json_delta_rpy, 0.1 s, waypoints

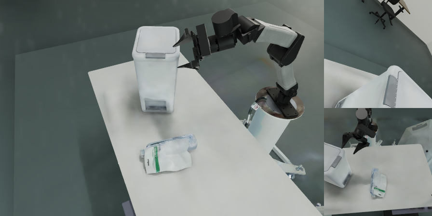R 565 21 368, 91 -23 -35, 8 -72 69, 74. Camera 742 694 842, -11 -67 -73, -98 17 0

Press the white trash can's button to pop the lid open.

{"arm": {"position": {"x": 43.2, "y": -15.1, "z": -20.5}, "rotation": {"roll": -11.1, "pitch": 2.6, "yaw": 5.7}}}
